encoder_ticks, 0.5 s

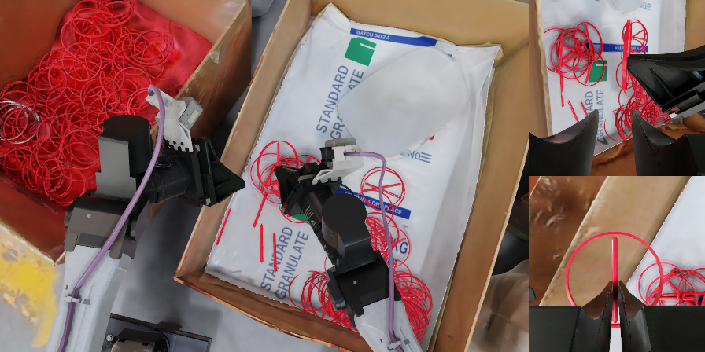R joints 34 90 58 10 -6 30, 375 60 359, 72 60 -36, 39 -77 -50, 5. L joints 5 80 70 -40 42 -19, 334 137 397, 54 -62 -57, -10 -72 69, 32. Camera 231 57 1097, 17 4 -98, 23 -97 0
2431,3070,2712,2166,1982,2389,5,2105,2957,2849,1591,2523,1834,32

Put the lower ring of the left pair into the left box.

2435,3059,2709,2168,2003,2404,0,2062,2959,2824,1660,2495,1789,33
